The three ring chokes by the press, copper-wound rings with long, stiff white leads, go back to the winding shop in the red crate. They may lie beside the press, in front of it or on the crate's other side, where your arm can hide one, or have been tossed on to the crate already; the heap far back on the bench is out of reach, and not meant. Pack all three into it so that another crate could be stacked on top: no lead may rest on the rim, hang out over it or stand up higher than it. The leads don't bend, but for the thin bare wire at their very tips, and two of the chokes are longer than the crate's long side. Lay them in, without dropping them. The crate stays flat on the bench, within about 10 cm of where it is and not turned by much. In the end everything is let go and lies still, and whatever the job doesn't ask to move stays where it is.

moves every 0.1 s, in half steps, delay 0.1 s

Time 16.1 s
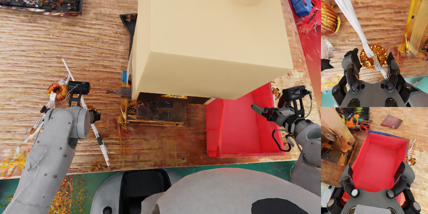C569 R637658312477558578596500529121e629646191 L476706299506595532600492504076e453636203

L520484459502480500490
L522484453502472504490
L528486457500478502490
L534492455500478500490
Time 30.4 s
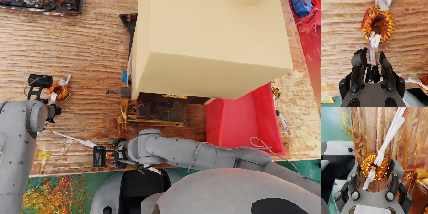C569 R501718264453588494494503600077e606647251 L442712307501594534600499498029e446632209

R502502498500500500460 L500500500500500500473
R502502498500500500460 L500500500498500500473
R500500498500500500460 L500500500498500500473
R500500498
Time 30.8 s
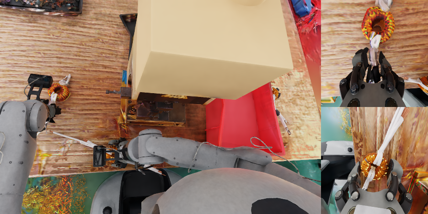C569 R501717264453588494494503600076e606647251 L442712307501594534600499498027e446632209

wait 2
R500500500
R516474499
R530450497
R516450505
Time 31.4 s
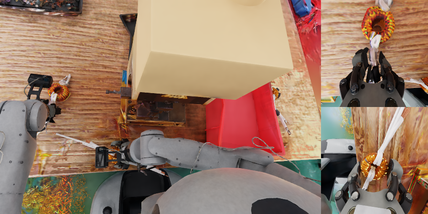C569 R504717263455589494494504600076e608647251 L442712307501594533600499498027e446632209

R516446509502498506490
R532440507502496504490
R538432508502496506490
R522452509502498506490
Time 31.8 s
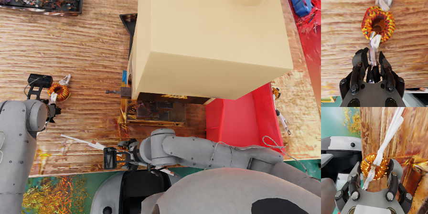C569 R512706262454589492491504600076e617647252 L442712307501594533600499498027e446632209

R526456509504496504490
R540448506502496504490
R546440506502496506490
R532456509504498506490
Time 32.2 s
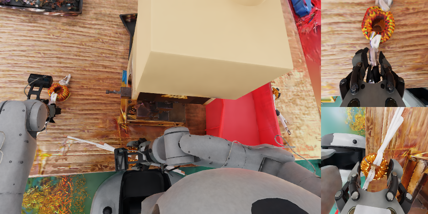C569 R518700261454588491489504599076e624646252 L442712307501594533600499498027e446632209

R534460509502498506490
R546456506
R556450510502496504490
R536464510
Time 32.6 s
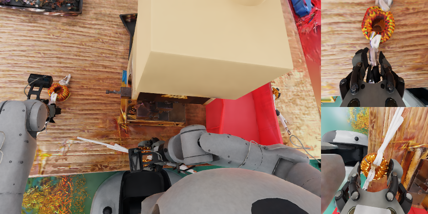C569 R528692261453588490486504599076e634643252 L442712307501594533600499498027e446632209

R539468514
R552466510500500504490e562464507
R563464513500500506490e572456505
R543474514
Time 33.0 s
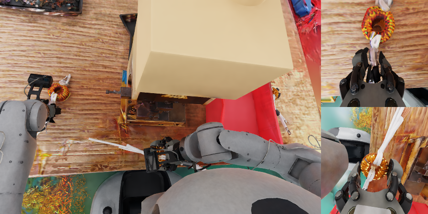C569 R538687261452587487484505599076e645639252 L442712307501594533600499498027e446632209

R546478512
R554474508500500504490
R567476513
R546482512
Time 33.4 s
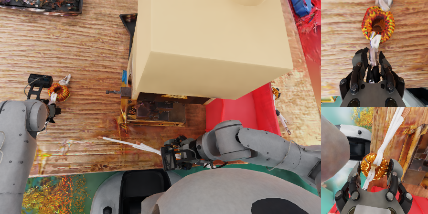C569 R551683262451586486483506598076e658631250 L442712307501594533600499498027e446632209

R546484510500502502490
R556480504
R572484509
R548488508
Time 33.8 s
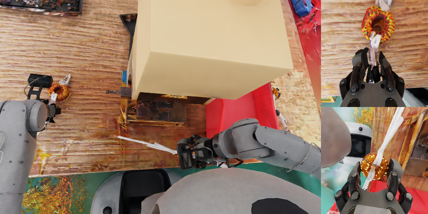C569 R561681262450586486483507598076e667623246 L442712307501594533600499498027e446632209

R548488506
R556484502
R572486505500502500490
R550490506
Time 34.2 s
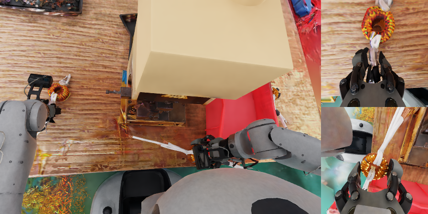C569 R575679262450585485484507598076e677611239 L442712307501594533600499498027e446632209

R550490506
R558488501
R574490503
R552492504502502496490
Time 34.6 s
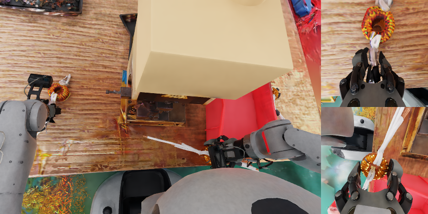C569 R586678261450585485484508598076e682598233 L442712307501594533600499498027e446632209

R550492504
R556490502504502500490
R574492503
R552494502
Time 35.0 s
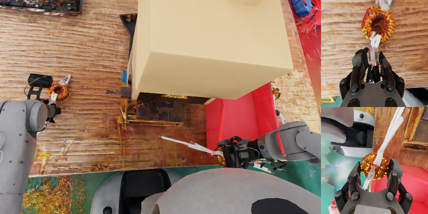C569 R596677261451586487485507599076e685587228 L442712307501594533600499498027e446632209

R554496504502504498490
R560492503
R578494501502506496490
R554496504502506496490e492442494
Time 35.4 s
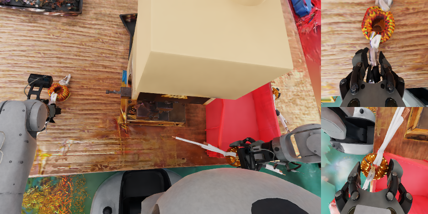C569 R608676260451586488486506599076e685575222 L442712307501594533600499498027e446632209

R552496508504506498490e490446498
R560496505502506500490
R578498505502510496490
R554496506502508496490
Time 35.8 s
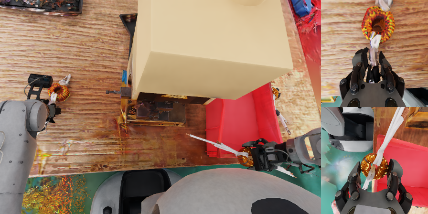C569 R620676260451587490491506599076e683564220 L442712307501594533600499498027e446632209

R552496510502512498490
R557496515504516500490
R577498517504518496490
R551496514504512498490e490476502
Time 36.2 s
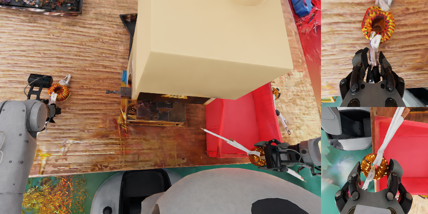C569 R634676261452588496501505600076e681557218 L442712307501594533600499498027e446632208

R549498520504518498490e492480504 L503478488502506500490
R559500525502528498490 L505456478502514500490
R555500522504524496490 L501454484502512500490
R545500528504526498490 L503460472502520502490
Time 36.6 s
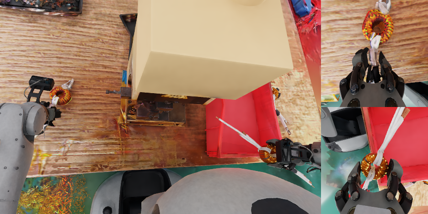C569 R646676264454589504516504599076e680554218 L443708303504594533600498492027e444629205

R540500536504536500490 L512462452502532502490
R531500529504522498490 L505474468502520500490
R521498527502522498490 L503480470504522500490
R520498539502534500490 L512480456504534500490
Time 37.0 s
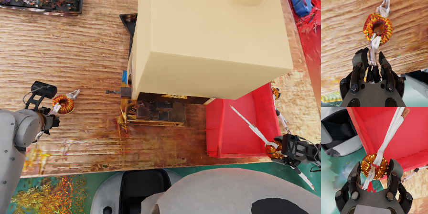C569 R653677268457589514535503593076e679553217 L446703295510594531597498474026e440623198

R522498549504538498490 L519484443502538502490
R514500551504536498490 L520486445502538502490
R502498552504536500490 L522486447502538500490
R496498554504536502490 L524488449500538500490
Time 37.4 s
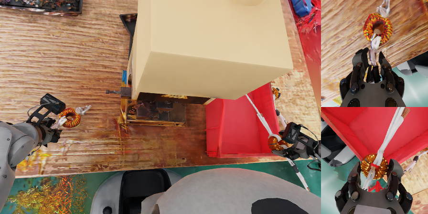C569 R659678276464590525560502580076e680554217 L451701284519594528586498449026e436615191

R489496558504536502490 L530492453500538500490
R485496559504536502490 L536492458502538500490
R477494561506536502490 L546492462502538500490
R475494561506536502490 L552494464500538500490
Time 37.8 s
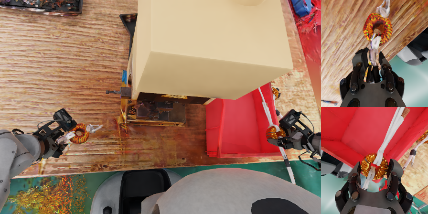C569 R659679284472590533579502562076e681557217 L457701274525594522570497429026e434609187

R469494561506534502490 L561496471500538498490
R467494561506534502490 L567498475500538498490
R472492543504520504490 L546494490502522498490e477474527
R474490541504516504490 L548494498502520498490e476476535
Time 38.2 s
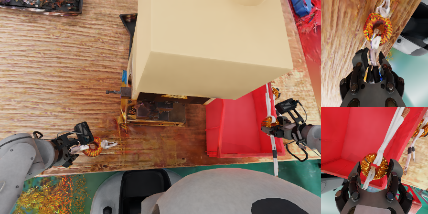C569 R656680293483590540593501537076e683563218 L468702267530594512548496413026e433607188

R480492547506524502490 L560498493500528500490
R474492549506522502490 L568496493500528498490
R472492545506520502490 L568494503502522498490
R472492547506522502490 L574496507502518498490e502526534
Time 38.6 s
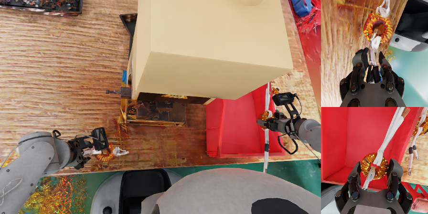C569 R653680299490590542598501520076e684570221 L480702264532594506532495405026e430607195

R470492547506522504490 L582496506502520496490e506530536
R474490537506512504490 L554494506502514498490
R476490537506514502490 L556494510502510498490
R480492541506522500490 L568496511502510498490
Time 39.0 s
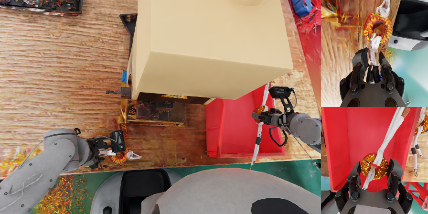C569 R649681304496590544600502506076e685577223 L493702264532595502521495402026e432613201

R472490545506520504490 L580494510502510494490e521540531
R476490537506514504490 L560494511502508494490e509522530
R482488535506512502490 L544494512502506498490
R485490533506512500490 L540496510
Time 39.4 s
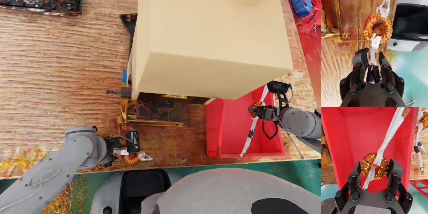C569 R646681308501590544600503492076e685584227 L504703265534594500515495401026e435620205

R485488531506510500490 L540496510502502496490
R487488527506506502490 L534496508e505510520
R491488526506506502490 L524496509e501504522
R495488526506506500490 L518494507
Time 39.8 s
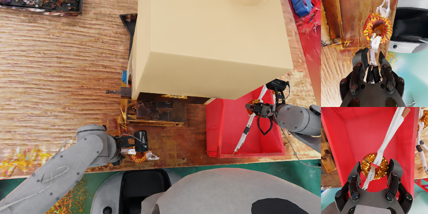C569 R644682311503590544599503486076e685588229 L510703266534594500514495401026e438624208

R493488524506504500490 L516496507
R493488522506504500490 L520496505500502498490
R493488522506504500490 L518496507
R493488524506504500490 L518494507
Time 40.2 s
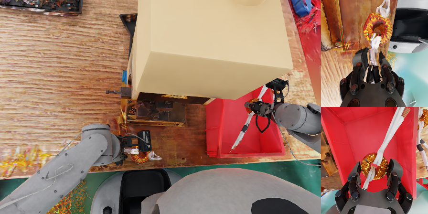C569 R643682312505590544598503482076e684591230 L513703267534594499513495401026e439625210

R495486522506504500490 L516494505e497498514
R497486520506502500490 L512494505e495496512
R497486518 L504494504
R497486518 L502496504
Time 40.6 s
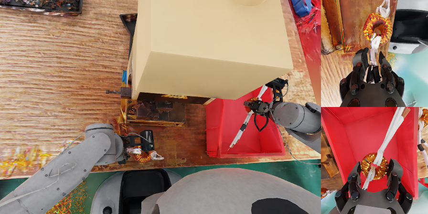C569 R643682313506589544598503480076e684592231 L515703267534594499513495401026e439626212

R499486516 L502496504
R499486516 L502496504
R500492510 L502496504
R500496506 L502496504
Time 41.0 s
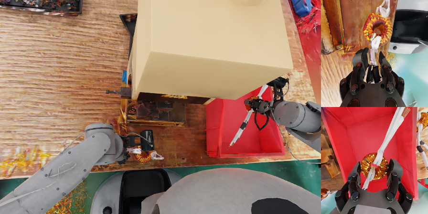C569 R643681314506589546598503480076e684592231 L515703267534594499513495401026e439625212

R500496504 L502496502
R500498504
hold
hold
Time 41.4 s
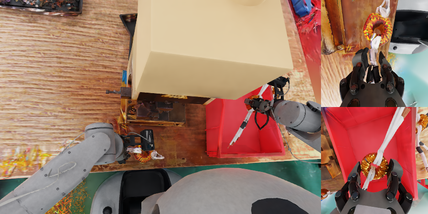C569 R643680315506588546598504480076e684593231 L516702267535594500513495401026e439625212

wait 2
R496528500498498502490
R494556500496496504490
R496576494
R498578494
R498572494
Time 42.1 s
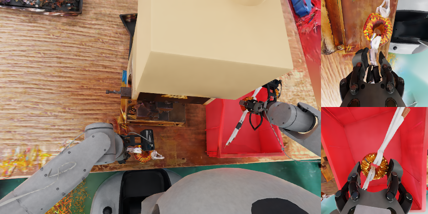C569 R642690316504589546598505482076e683598233 L516702267535594500513495401026e439625212

R498572492
R500568494 Le494492508
R498558492498498500490 Le492492510
R498548492 L500514502498502496490
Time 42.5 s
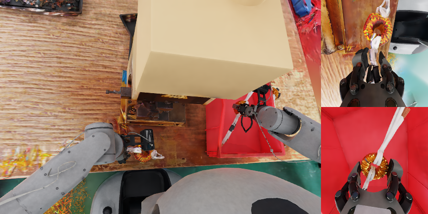C569 R642704316504589546598505482076e680605235 L515702268535594500513495401026e439625212

R498540494 L502526502498500492490
R500534494 L496528506498498494490
R498522496 L498520500496500494490
R498518494 L500516502
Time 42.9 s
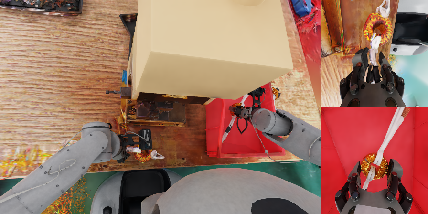C569 R642711315504589546598505483076e678609236 L516706268539592498512493401026e439625213

R498518496 L498514506500498496490
R500518494 L500514504e491492514
R500516494 L498514502498500496490e491490518
R500516496 L494514502
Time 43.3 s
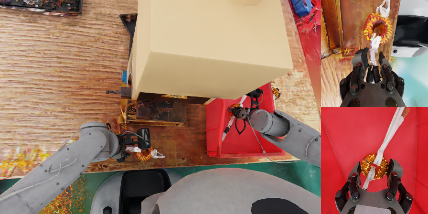C569 R642713315504589546598505483076e678611236 L516709268543590498512492401026e439625214

R498516496 L496514504498500498490
R498512496 L498512502
R498508494 L500506502
R500504496
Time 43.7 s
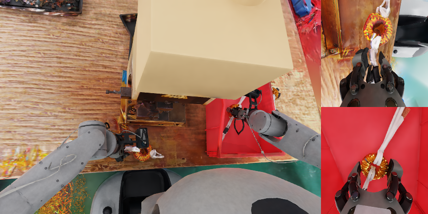C569 R642715315504589546598505483076e677612236 L515711269544590497512491401026e438625215

R500504496
R500504496e498508492
R498502496
R498502496
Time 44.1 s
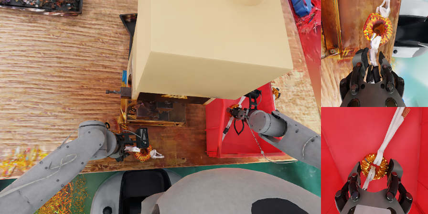C569 R642716315504589545598505483076e677613235 L516711269544590497511491401026e438625215

hold
hold
hold
hold
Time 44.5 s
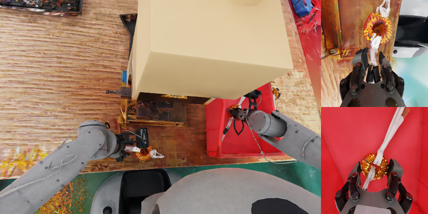C569 R642716315504589545598505483076e677613235 L516711269544590497512491401026e438625215

hold
hold
R500500500500500500524 L500500500500500500540
R500500500500500500524 L500500500500500500540
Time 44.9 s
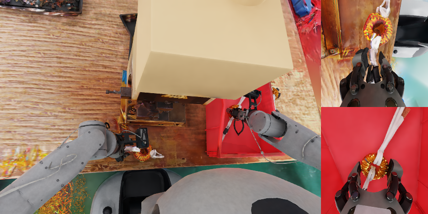C569 R642716315504589545598505483077e677613235 L516711269544590497512491401029e438625215

R500500500500500500520 L498502498500500500540
R500504494498500500505 L498502498500500500521
R500504494 L496504498500500502508
R500504496 L496502498
